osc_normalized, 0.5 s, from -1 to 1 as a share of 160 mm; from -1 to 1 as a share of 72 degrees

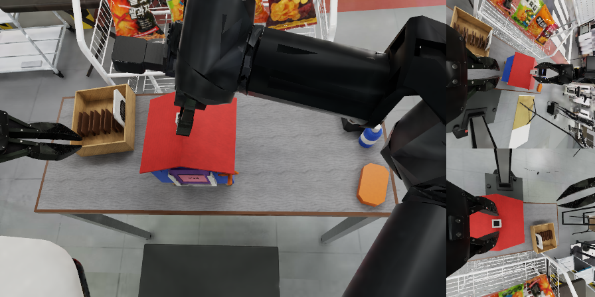R 443 -37 252, 1 35 -94, 100 -5 -1, 49. L 386 177 284, 16 -68 -71, -97 -23 0, 18. Camera 135 -192 839, 37 11 -92, 0 -99 -12

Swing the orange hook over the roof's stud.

[-0.181, -0.241, 0.204, 0.063, -0.020, -0.086, 0.56, 0.000, 0.000, 0.000, 0.000, 0.000, 0.000, 0.59]
